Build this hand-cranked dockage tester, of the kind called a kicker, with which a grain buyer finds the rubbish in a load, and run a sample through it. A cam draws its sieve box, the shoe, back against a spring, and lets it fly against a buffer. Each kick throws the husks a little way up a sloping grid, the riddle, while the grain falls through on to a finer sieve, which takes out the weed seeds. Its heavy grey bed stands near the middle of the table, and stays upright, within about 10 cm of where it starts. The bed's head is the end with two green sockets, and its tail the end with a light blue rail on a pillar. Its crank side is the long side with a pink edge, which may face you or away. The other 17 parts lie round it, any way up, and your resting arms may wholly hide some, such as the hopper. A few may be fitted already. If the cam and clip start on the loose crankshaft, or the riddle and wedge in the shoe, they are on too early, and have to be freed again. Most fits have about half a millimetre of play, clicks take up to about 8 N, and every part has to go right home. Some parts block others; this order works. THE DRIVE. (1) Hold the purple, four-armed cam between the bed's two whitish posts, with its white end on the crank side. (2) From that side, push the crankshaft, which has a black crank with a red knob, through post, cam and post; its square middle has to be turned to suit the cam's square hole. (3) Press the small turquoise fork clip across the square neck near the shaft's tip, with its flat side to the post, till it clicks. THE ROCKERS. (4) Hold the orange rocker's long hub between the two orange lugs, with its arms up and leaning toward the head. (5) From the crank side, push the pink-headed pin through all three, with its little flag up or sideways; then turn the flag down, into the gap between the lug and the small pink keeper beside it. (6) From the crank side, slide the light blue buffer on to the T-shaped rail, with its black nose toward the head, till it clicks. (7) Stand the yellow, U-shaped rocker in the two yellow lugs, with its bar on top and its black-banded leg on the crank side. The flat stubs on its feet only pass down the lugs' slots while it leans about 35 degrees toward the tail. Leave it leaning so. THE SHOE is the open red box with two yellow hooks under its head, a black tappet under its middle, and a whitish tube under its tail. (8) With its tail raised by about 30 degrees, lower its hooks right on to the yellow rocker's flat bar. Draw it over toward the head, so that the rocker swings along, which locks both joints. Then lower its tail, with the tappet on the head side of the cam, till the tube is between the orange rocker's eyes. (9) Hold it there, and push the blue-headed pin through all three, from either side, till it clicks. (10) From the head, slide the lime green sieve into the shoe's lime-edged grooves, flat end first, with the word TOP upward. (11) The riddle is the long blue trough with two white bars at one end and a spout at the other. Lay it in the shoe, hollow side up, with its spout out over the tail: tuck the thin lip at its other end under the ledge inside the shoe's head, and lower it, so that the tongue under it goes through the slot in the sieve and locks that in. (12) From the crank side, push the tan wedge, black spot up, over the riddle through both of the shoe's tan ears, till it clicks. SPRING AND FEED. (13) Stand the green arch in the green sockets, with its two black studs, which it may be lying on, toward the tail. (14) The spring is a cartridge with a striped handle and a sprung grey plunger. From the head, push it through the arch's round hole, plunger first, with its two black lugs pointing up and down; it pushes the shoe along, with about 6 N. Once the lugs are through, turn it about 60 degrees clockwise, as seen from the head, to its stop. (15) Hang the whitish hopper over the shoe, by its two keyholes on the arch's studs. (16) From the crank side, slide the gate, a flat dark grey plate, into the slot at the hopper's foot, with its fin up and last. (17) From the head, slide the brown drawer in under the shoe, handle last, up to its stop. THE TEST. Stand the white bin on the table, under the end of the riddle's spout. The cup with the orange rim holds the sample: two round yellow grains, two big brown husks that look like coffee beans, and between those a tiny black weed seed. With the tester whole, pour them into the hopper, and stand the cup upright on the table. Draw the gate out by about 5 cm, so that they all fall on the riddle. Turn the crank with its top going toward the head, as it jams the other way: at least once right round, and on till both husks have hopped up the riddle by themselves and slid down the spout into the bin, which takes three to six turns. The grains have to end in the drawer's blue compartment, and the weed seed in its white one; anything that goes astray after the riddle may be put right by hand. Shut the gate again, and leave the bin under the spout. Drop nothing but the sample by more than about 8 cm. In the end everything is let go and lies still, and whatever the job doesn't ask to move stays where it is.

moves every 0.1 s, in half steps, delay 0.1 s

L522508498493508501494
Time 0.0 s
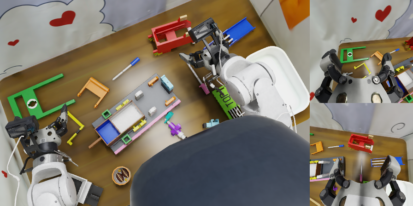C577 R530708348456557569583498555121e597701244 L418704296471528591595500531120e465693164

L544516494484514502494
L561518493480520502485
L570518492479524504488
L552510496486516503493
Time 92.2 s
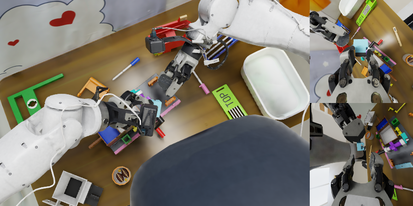C577 R508692303448542426479578559046e602641309 L495693295568569526487546412032e403632219

R544520560508520490500 L518534508491484490490
R526512537505514493500 L510524502493490495490
R526510537504514495500 L512522503494492493490
R535516547507516494500 L516526509491486490490
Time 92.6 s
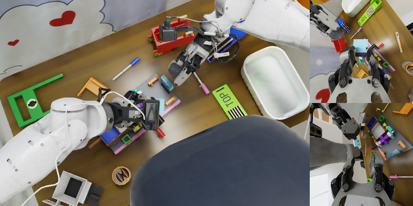C577 R513695312442548434489576564046e607640308 L497697296569566529497543410032e404635220

R544520562508520490500 L518534508489482489490
R528512538505514493500 L512524503494490493490
R528512538505514493500 L512524503494490493490
R536516548508516492500 L516526509491486490490
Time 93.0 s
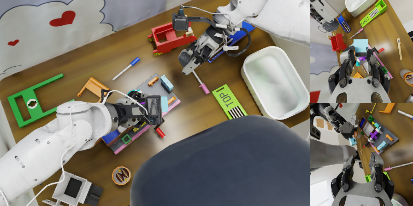C577 R520698322437554443501573568046e612639306 L500702299570563533510538408032e405639221

R544518562508520492500 L519532506489484489490
R527512539504514495500 L511524505494490493490
R528514538505514493500 L512524503494490493490
R536516548508518492500 L516526509493486491490
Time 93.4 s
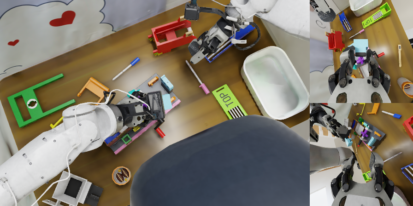C577 R527701331434559453512569571046e615638304 L503707301571560537521532408032e406644222

R544518560508520490500 L521532507489484489490
R530512538505512493500 L514522504492490492490
R528512538504514495500 L514522504494490493490
R536516550507518494500 L515526511493484491490
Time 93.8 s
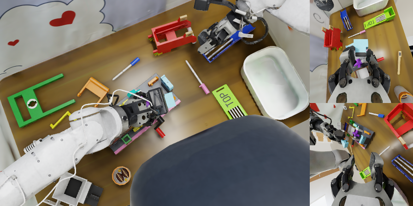C577 R533703339433564462522565572046e617638303 L505711302571558540531526409032e408648223

R545520558508520490500 L520532508490484487490
R527512535504512495500 L513520505494490493490
R523508529503510497500 L516524509493486491490
R524512532504512495500 L521530513490482487490
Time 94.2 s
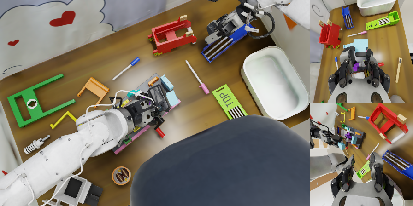C577 R540706349432568474533561572046e618638302 L508717305570555546544518412032e411653224

R523512527502510494500 L519530506491486490490
R511506511 L517522507493488491490
R503504503 L516520509493486491490
L514518508495488491490
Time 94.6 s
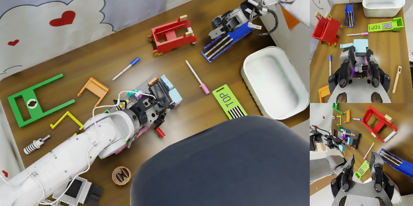C577 R543707354432570479538559571046e619638302 L511722306569553550553510416032e414658224

L513514505496492494490
L509512504498494495490
L509510504498494495490e511520494
L507512505495492496490
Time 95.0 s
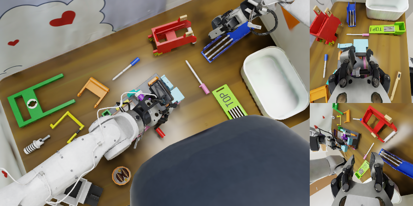C577 R543707354432570479538559571046e619638302 L513725308568551553559505420032e416662225

L508510506495492496490
L509510504498494495490
L506506500
hold
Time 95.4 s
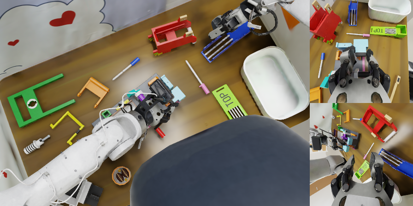C577 R543707354432570479539559571046e618638302 L514727309566550555564501423032e418665224

hold
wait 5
L498498506
L494500510503500497490
L492498510
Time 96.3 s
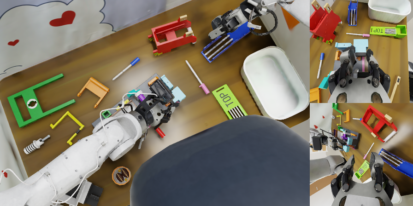C577 R543707354432570478539559571046e618638302 L514727309567549556564501423032e418665224

L491502507
L492500508
L490500509
L492500510
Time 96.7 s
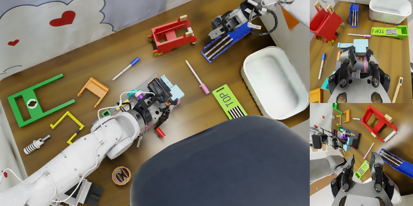C577 R543707354432570478539559571046e618638302 L513727310567548556564501423032e418666224

L491500511
L488498512
L484498517
L481498520
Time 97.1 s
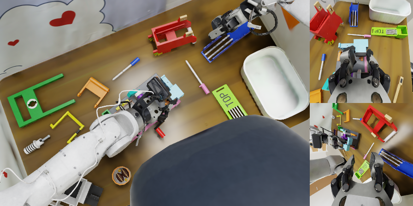C577 R543707354432570478539559571046e618638302 L513728311568548555563500422032e418665224

L480498522
L500500500500500500490
hold
hold
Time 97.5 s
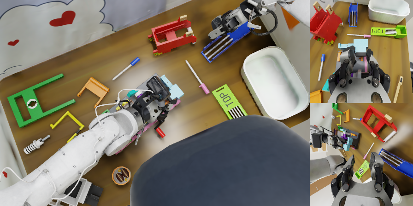C577 R543707354432570478539559571046e618638302 L513727311569548554562500422032e418665224

hold
hold
L500500496501498503490
L501498492501494503490
L502500490
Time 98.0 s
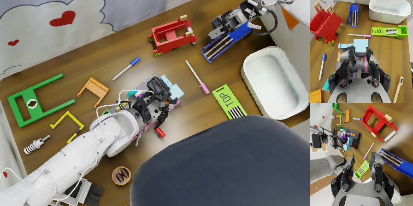C577 R543707354432570478539559571046e618638302 L513727311568548556563501423032e418665224

L503502493
L502502496
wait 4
L497502501
L494504504
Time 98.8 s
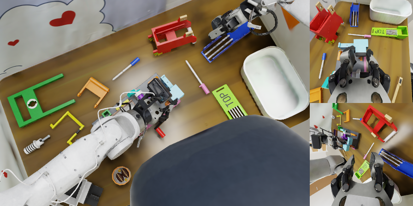C577 R543707354432570478539559571046e618638302 L513727310567548557564501423032e418665224

L492504510
L492500510
L491498511
L489498515
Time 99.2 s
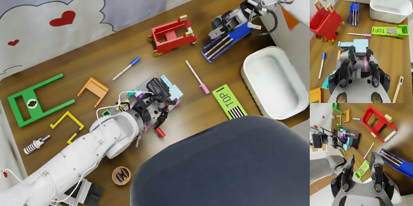C577 R543707354432570478539559571046e618638302 L512728310567549556564500423032e418665224

L485498520
L482496523
L481496525
L500500500500500500490
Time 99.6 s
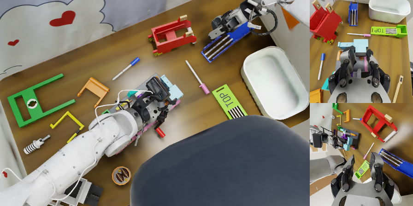C577 R543707354432570478539559571046e618638302 L513728311569549554562499422032e418665224

hold
hold
hold
hold
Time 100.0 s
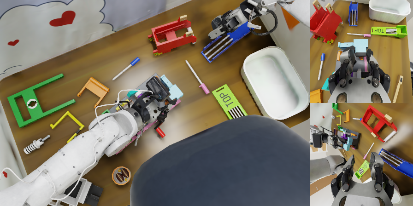C577 R543707354432570478539559571046e618638302 L513728311569549554562499422032e418665224

L500500500
L503498497
L504496495502496501490
L507494494504494502490
L506496496
L504498495
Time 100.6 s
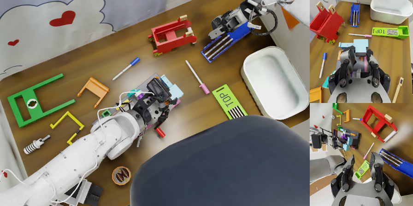C577 R543707354432570478539559571046e618638302 L513727310566548557565501424032e418665223

hold
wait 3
L499502502
L496502505
L494502508
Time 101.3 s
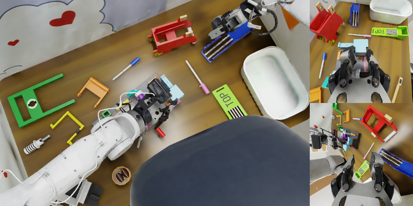C577 R543707354432570478539559571046e618638302 L513727310566548557565501424032e418665223

L494498510
L493498512
L489498515
L485496520
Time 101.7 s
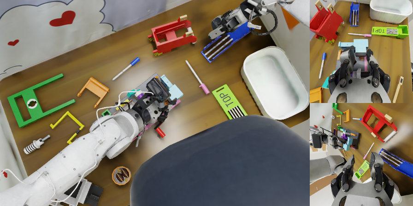C577 R543707354432570478539559571046e618638302 L512728310567548556564501423032e418665224

L484496524
L481496525
L478496528
L500500500500500500490
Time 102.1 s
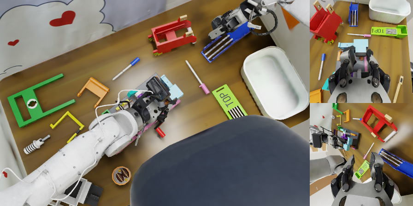C577 R543707354432570478539559571046e618638302 L513728311569548555562500422032e418665224

L500500500
hold
hold
hold
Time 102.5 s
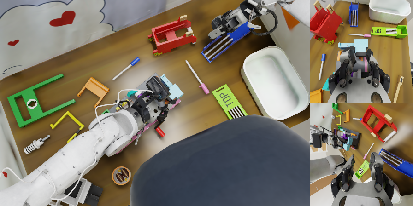C577 R543707354432570478539559571046e618638302 L513728311568548555563500422032e418665224

L501500498502496501490
L505498493501494503490
L505498493
L504498495
hold
